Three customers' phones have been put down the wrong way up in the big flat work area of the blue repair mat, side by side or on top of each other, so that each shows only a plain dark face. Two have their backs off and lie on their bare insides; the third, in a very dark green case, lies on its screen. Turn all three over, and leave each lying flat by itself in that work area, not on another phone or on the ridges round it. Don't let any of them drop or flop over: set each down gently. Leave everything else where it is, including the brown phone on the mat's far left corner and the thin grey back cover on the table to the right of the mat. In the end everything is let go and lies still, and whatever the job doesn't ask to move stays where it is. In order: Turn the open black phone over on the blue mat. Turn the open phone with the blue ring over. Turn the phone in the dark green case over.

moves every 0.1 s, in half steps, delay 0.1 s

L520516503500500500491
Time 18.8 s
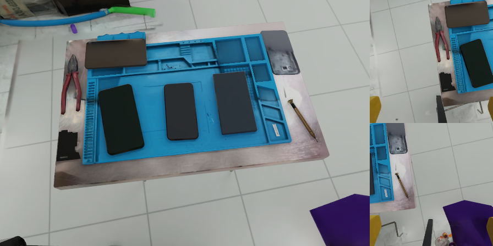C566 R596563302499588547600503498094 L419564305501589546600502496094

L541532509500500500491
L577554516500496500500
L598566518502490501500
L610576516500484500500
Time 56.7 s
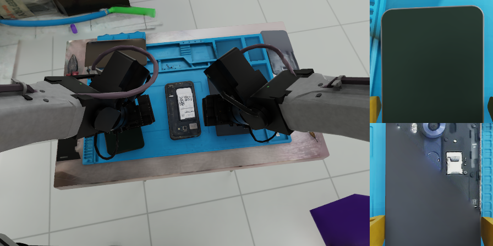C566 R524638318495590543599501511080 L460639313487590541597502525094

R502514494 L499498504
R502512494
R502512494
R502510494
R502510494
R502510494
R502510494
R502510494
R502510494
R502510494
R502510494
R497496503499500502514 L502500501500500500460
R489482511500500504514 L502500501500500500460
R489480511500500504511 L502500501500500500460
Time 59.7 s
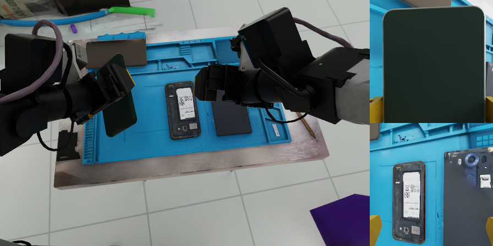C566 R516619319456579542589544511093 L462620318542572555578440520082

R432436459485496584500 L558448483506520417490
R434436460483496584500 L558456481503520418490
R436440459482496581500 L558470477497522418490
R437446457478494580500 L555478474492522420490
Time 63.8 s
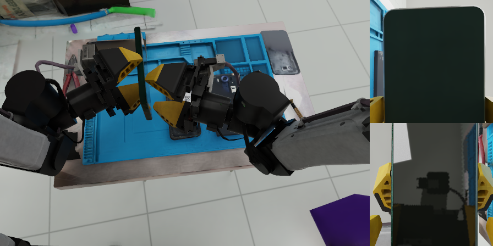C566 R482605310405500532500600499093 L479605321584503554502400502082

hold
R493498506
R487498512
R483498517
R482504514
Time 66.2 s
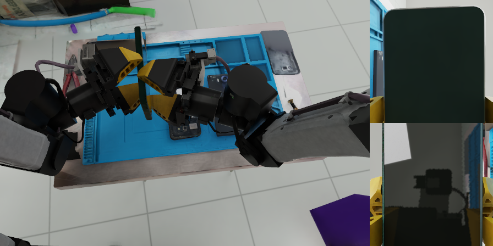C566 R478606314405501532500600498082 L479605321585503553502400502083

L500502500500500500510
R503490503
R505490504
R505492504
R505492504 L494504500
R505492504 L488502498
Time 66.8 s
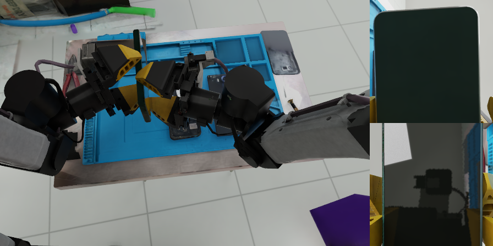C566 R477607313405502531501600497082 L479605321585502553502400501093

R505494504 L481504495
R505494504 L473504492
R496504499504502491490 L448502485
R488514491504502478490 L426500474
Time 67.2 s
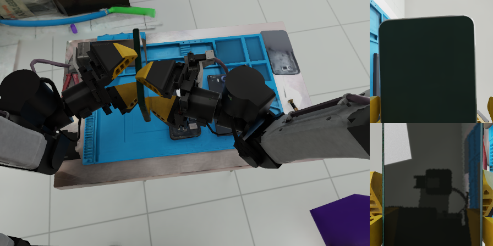C566 R477607313405502531501600498082 L476604322584502554502400500093

R486516491507502458490 L396498463
R479492488519500449490 L382498449496508500500
R471464491531496446490 L400502447494512500500
R465448502539494446490 L429504445492516499500
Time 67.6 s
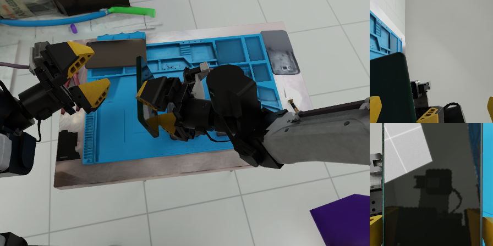C566 R478619309410534528532594488082 L456602321580501560502400499093

R469454508540496445490 L472510451490518498500
R475468510537496441490 L496512460491516496500
R479480511534498438490 L508512469493512497500
R479482516534498438490 L507514477491508496500
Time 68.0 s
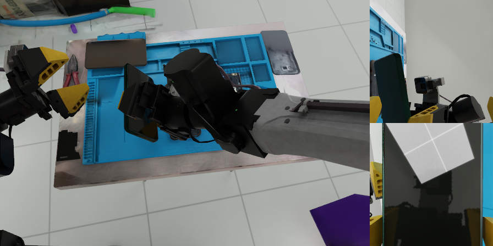C566 R475620306427563527565576498082 L450601318583501556503400497093

R478494519533498435490 L503518480487504495500
R484520520528500431490 L502518484487502495500
R494540517524500426490 L501514487491502496500
R497542518524502426490 L500510494494502498500
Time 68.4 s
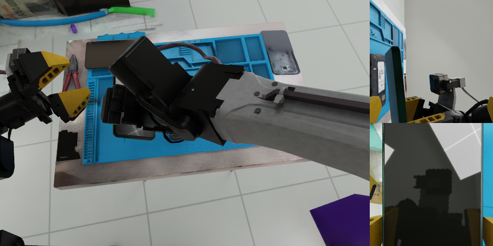C566 R472619305453583531588548507082 L450602316584501554502400499093

R496536522526502426490 L500508496
R495534524527502429490 L501506498
R495546526525502452490
R496562526521502474490
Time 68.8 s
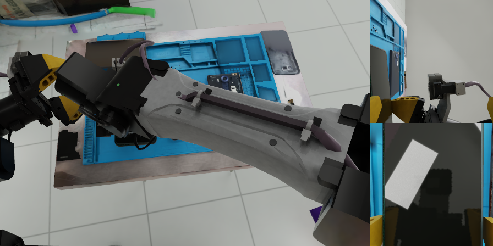C566 R471626305487593535599510511082 L450603315585502553501400502093

R507556522515502484490
R509546516511502487490
R514540509509502488490
R517544506505504487490
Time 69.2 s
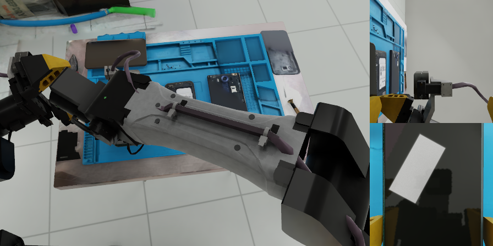C566 R469631307489591540599507511082 L450603315585502553501400502093

R523550502504504484490
R523554502504504484490
R523552502504504484490
R523552502504502484490
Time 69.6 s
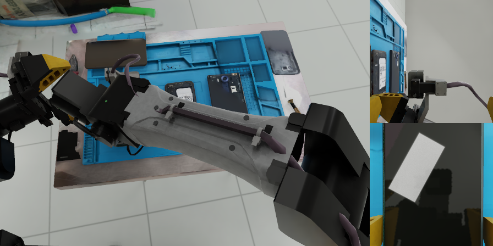C566 R468634308489591540599507511082 L450603315585502553501400502093

R523550500504502484490
R523544500504502484490
R525540501504504484490
R523536500503504486490
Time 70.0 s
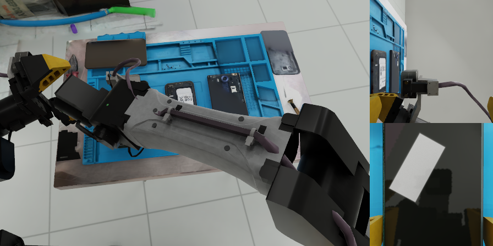C566 R468636308489591540599506512082 L450603315585502553501400502093

R521530501503504486514
R521526501503504486512
R521526501503502486509
R519526501501502485500
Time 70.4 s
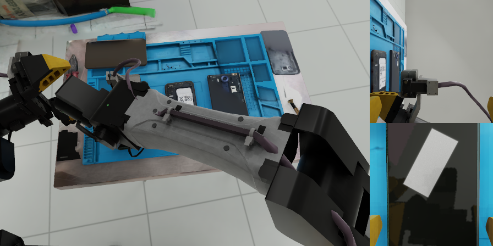C566 R468636308490591541599506511092 L450603315585502553501400502093

R515520501501502485500
R511512504501502487500
R507510505502502490500
R509514504501502487500
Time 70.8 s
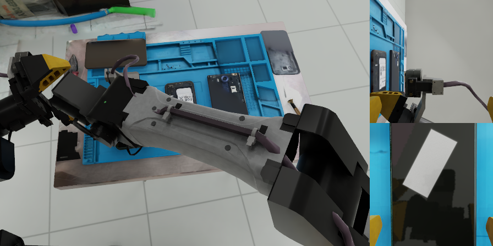C566 R468634309490590542599506511093 L450603315585502553501400502093

R514514503501502487500
R512512502501502487500
R515504501501502487500
R515496501501502487500
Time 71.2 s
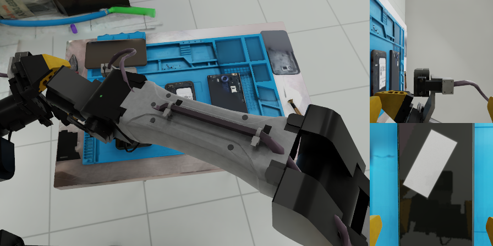C566 R468631309490591541599505511093 L450603315585502553501400502093

R518482503501502487500
R522468504502502490500
R524456505502502490500
R528444506502502490500
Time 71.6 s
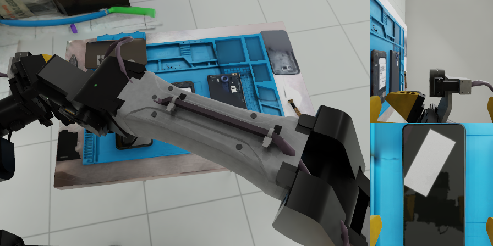C566 R469625309493591540599503512093 L450603315585502553501400502093

R516452508504502495500
R509476510505502498500
R515496506504502495500
R515498506503504493500
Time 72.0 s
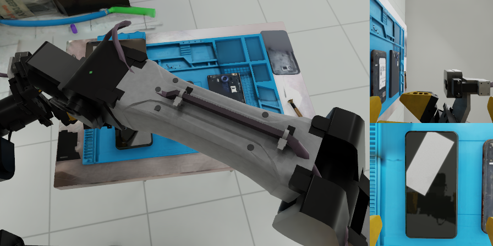C566 R469619308492591540599503512093 L450603315585502553501400502093

R518498504503504493500
R518498504503504493500
R511500506503504497500
R509500505
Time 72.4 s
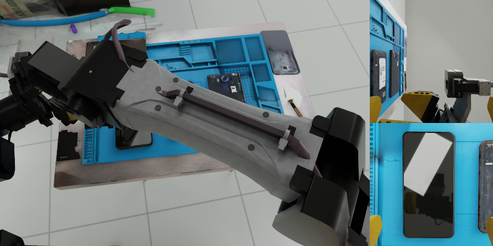C566 R470618309494591541599501512093 L450603315585502553501400502093

R509500504
R508502501
R506502500
R504502500
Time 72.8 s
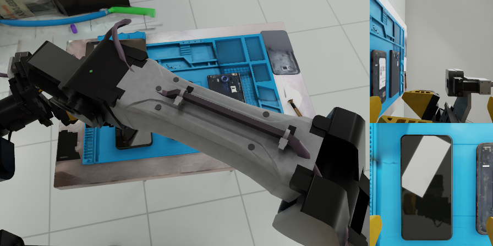C566 R471618309495591542599500511093 L450603315585502553501400502093

hold
hold
hold
hold
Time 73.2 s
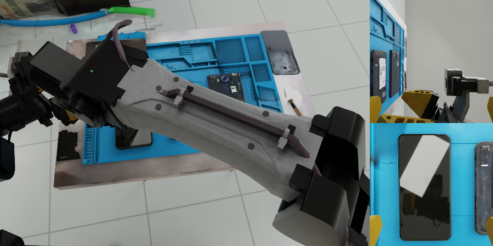C566 R471619309496591542599500511093 L450603315585502553501400502093

hold
hold
hold
hold
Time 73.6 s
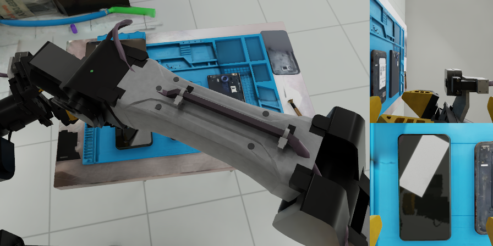C566 R471619309496591542599500511093 L450603315585502553501400502093

hold
hold
hold
hold
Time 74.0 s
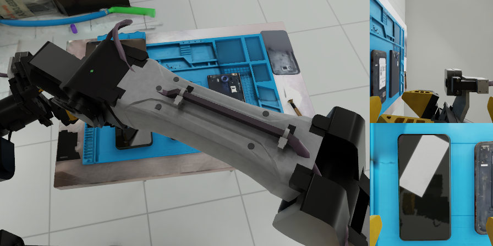C566 R471619309496591542599500511093 L450603315585502553501400502093

hold
hold
hold
hold
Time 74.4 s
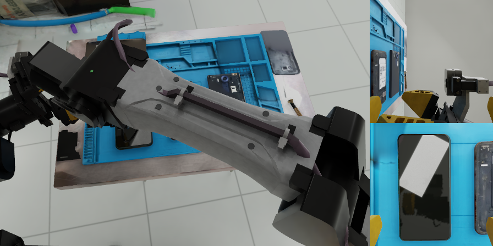C566 R471619309496591542599500511093 L450603315585502553501400502093

done
